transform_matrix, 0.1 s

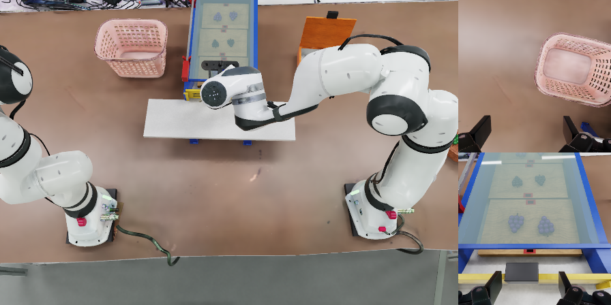R 377 21 217, 57 -4 -82, -5 -100 1, 71. L 595 550 453, -2 -2 -100, 19 -98 1, 87. Camera -304 -4 1267, 38 1 -93, -2 -100 -1
right matrix: 0.819 -0.051 0.572 0.377 -0.036 -0.999 -0.037 0.021 0.573 0.010 -0.819 0.217; gripper: 0.071
left matrix: 0.981 0.193 -0.017 0.595 0.193 -0.981 -0.016 0.550 -0.020 0.013 -1.000 0.453; gripper: 0.087

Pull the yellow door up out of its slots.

right matrix: 0.821 -0.052 0.569 0.383 -0.041 -0.999 -0.031 0.030 0.569 0.002 -0.822 0.214; gripper: 0.031
